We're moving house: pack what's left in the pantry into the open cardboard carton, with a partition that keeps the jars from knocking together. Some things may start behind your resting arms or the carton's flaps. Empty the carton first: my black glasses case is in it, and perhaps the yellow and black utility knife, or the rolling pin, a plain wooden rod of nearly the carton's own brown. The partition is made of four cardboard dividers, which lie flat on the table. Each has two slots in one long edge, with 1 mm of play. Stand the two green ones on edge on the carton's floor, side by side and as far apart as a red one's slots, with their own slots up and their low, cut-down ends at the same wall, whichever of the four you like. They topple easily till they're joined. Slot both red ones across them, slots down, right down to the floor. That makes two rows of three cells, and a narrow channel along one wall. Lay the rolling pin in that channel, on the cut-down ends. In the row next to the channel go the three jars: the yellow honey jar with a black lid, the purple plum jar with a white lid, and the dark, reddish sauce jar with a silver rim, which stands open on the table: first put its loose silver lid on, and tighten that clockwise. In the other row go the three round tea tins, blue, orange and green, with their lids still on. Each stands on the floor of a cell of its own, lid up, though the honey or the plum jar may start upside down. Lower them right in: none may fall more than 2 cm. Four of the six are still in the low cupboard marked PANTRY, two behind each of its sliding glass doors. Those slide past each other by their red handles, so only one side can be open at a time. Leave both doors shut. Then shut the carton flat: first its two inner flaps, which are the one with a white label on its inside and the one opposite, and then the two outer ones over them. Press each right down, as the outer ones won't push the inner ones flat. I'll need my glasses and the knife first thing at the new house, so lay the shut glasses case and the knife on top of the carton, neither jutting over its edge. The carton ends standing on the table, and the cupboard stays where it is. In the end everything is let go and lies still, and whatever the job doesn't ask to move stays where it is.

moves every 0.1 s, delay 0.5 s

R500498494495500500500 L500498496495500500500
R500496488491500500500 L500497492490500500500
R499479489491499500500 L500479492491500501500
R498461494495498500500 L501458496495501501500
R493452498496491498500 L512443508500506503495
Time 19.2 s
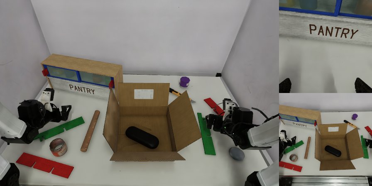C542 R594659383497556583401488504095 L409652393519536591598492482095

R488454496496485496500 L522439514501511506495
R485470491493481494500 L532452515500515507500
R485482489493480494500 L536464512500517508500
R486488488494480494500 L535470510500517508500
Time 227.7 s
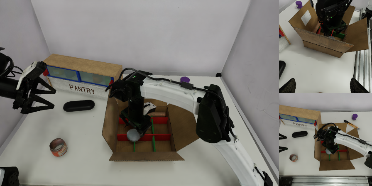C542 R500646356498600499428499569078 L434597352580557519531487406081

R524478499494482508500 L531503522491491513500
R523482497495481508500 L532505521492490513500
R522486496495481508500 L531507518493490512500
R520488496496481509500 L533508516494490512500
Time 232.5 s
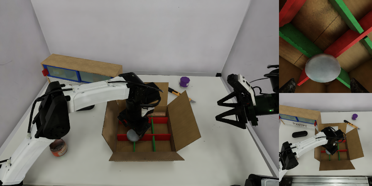C542 R564601342420552529459488409078 L498650355500600500573500432082

R495500504501496507500
R495500504500497507500
R496501504499497507500
R496500504499497507500
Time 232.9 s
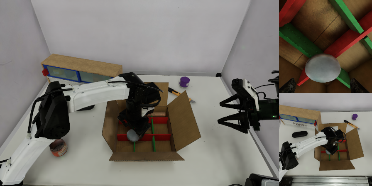C542 R566602341420549533460497408078 L498650355500600500573500432082

R496499503500497506500
R497499503500498505500
R498499502500499503500
hold
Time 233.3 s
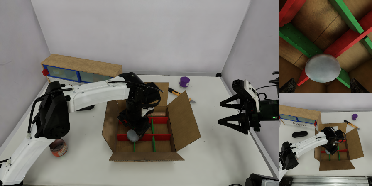C542 R566602341419548534461500408078 L498650355500600500573500432082

hold
hold
hold
hold
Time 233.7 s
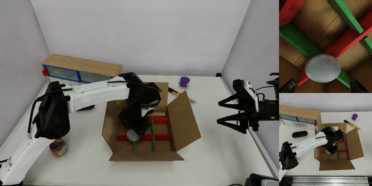C542 R565602342416544532464498407078 L498650355500600500573500432082

L501504502501500499500
L503509503502500499500
L503510503
L503509502
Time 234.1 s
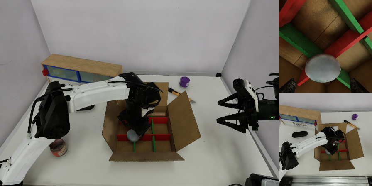C542 R564601342415543532464498407078 L498650355500600500573500432082

L502508502
L500508501
L500507501
L500504501501500500500
L500503500
hold
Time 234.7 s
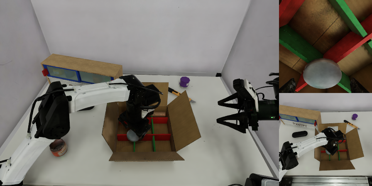C542 R564601342415543532464498407078 L498654355500600500573500432082

hold
hold
hold
hold
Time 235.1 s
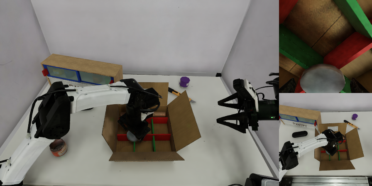C542 R564601342415543532464498407078 L498657355500600500573500432082

L500498501
hold
hold
L500500501501500500460
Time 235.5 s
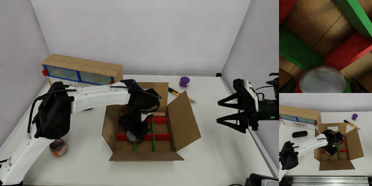C542 R564601342415543532464498407078 L498657355500600500573500432082

L500500501500500500460
L500500500500500500460
L500500500500500500460
L500500500500500500460
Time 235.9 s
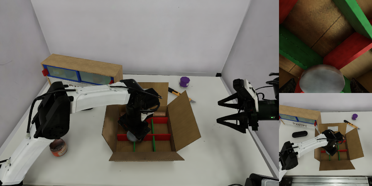C542 R564602342416543532464498407078 L498657355500600500573500432082

L500500500500500500460
hold
hold
hold
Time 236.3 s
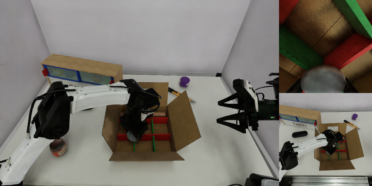C542 R564602342416543532464498407078 L498657355500600500573500432060

hold
L496490498499500502490
L492480496498500504490
L495469498499500502490
L499461500500500500490
L504459505503499495490
L507457508504498491490
L507454512506496487490
L508447515508495484490
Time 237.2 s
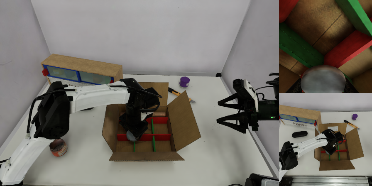C542 R564602342416543532464498407078 L497653355499600500573501432060

L503438520509492481490
L498433526510489479490
L486432532510486479490
L476435533509483479490
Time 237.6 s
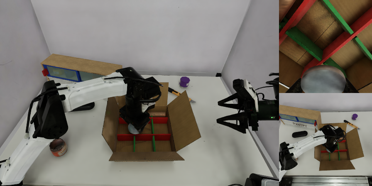C542 R564602342416543532464498407078 L499643356505600503573499432060

L462446530507481483490
L453455527506480485490
L453472521503481489490
L456486517501482493490
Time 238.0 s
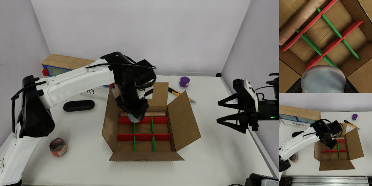C542 R564602342416543532464498407078 L499625359520597513577493436060

L460495514499483495490
L475502512499488497490
L473509510498488499490
L470513507497488500490
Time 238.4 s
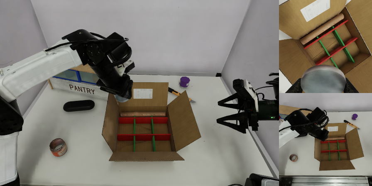C542 R564602342416543532464498407078 L486607366532591526585484450060

L462517505495486501490
L469512507497488500490
L470513505497488500490
L471519501496488502490
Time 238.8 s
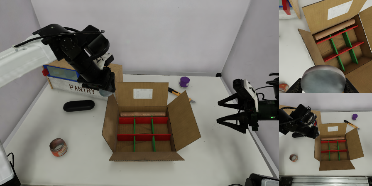C542 R564602342416543532464498407078 L472603367531590531591481464060

L465526499493487503490
L473521502495489503490
L473522500495489503490
L473524496494490503490
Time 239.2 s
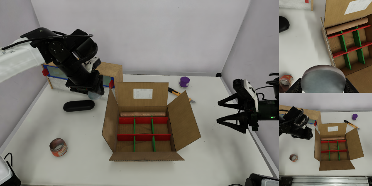C542 R564602342416543532464498407078 L462606366526592530595481475060

L467530492492488504490
L474523497494490503490
L476523496494490503490
L476526493493490503490
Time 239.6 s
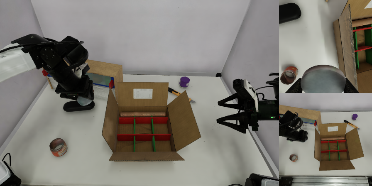C542 R564602342416543532464498407078 L451612364520594527598483487060

L469532488491489504490
L476525492493491503490
L478525491494491503490
L479526489493491503490
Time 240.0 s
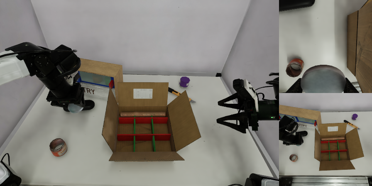C542 R564602342416543532464498407078 L443618360515596522599486496060

L473532485491489504490
L472534483491488505490
L473535483491489504490
L480530487493491504490
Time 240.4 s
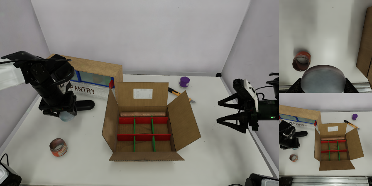C542 R564602342416543532464498407078 L435625356510598517599489506060

L483529490494492503490
L487527493495493502490
L488525495496494502490
L491524498497495501490
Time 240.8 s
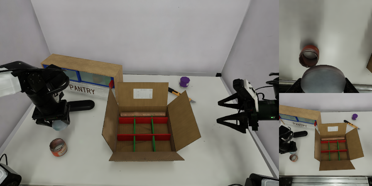C542 R564602342416543532464498407078 L427635348504600509598495516060

L495521502498497501490
L497521503
L498517504
L497516503
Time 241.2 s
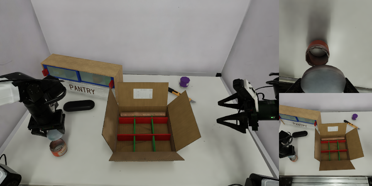C542 R564602342416543532464498407078 L422642344501600504597498523060

L496515501497498501490
L495517498496498502490
L495517497495498502490
L495516497495499502490
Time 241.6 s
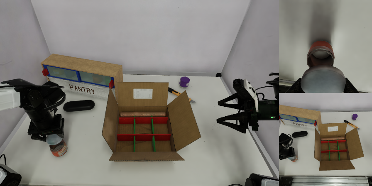C542 R564602342416543532464498407078 L421647344501600504597498524060

L496513499495499502490
L497511499496499502490
L497509500496499502490
L496509499495498502490
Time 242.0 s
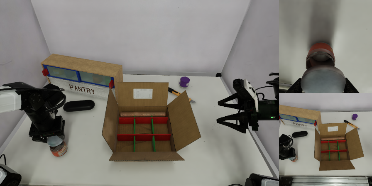C542 R564602342416543532464498407078 L421649343501600504597498524060

L496509499495498502490
L496509499495499502490
L497508499496499502490
L498505499
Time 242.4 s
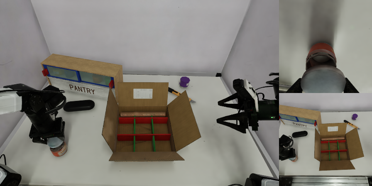C542 R564602342416543532464498407078 L421650343501600504597498524060

L499502499
hold
hold
hold
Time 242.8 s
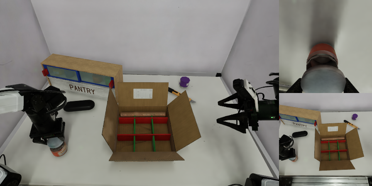C542 R564602342416543532464498407078 L420651343500600502597500525060

L499504500
L499507501
L499507501
L500507502
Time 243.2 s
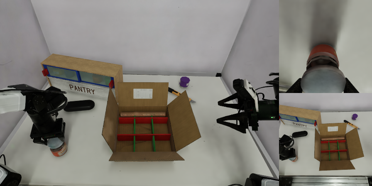C542 R564602342416543532464498407078 L420652343500600501597500525060

L501507503
L501508502
L500508501
L500505501
L501503501
L501501501
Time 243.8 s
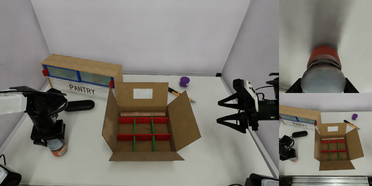C542 R564602342416543532464498407078 L420655343499600500597501526060

hold
hold
L500500500500501501517
L500500500500501501516
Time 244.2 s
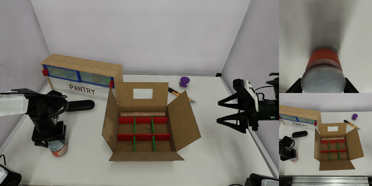C542 R564602342416543532464498407078 L419657343499600501597500526060

L500500500500501501516
hold
hold
hold
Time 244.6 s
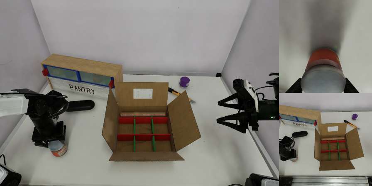C542 R564602342416543532464498407078 L420657343499600501597500526060

L502505504501501499500
L503511506502500498500
L503511506
L503514504
L503512503
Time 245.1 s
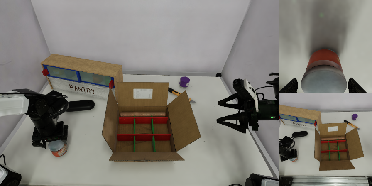C542 R564602342416543532464498407078 L419657344499600501597501526075

L502513501
L502509501
L502508500
L501507499500500500500
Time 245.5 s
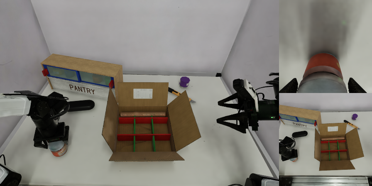C542 R564602342416543532464498407078 L420660344499600501597501526075

L500509497
L500509496498500500500
L499508496
L500505498
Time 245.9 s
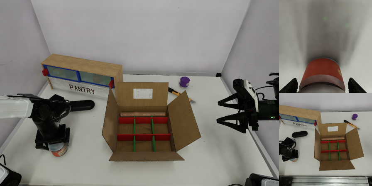C542 R564602342416543532464498407078 L420663345499600502597500526075

L501503499
hold
L501501499
L501501498
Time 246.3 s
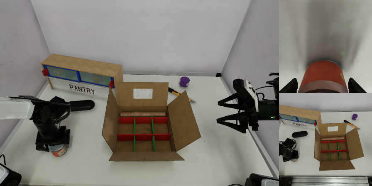C542 R564602342416543532464498407078 L419665344499600500597501526075

L501501498
L501501498
hold
hold
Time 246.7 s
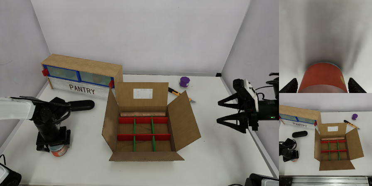C542 R564602342416543532464498407078 L419666344499600501597501526075

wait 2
L501500500500500500460
L501500500500500500460
L501500500500500500460
L500500500500500500460
L500500500500500500460
L500500500500500500460
hold
